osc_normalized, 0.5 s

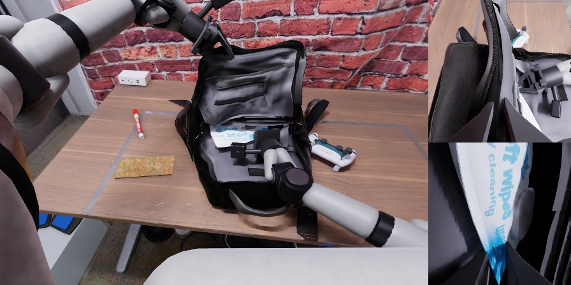R 559 -80 79, 93 14 -35, 35 5 94, 15. L 605 21 320, -2 -81 -59, -100 5 -3, 10. Base. Camera 64 61 548, 70 0 -71, 0 -100 0

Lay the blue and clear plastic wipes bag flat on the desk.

[-0.406, -0.019, 0.094, 0.010, 0.072, -0.015, 1.00, 0.000, 0.000, 0.000, 0.000, 0.000, 0.000, 0.83, 0.000, 0.000, 0.000]
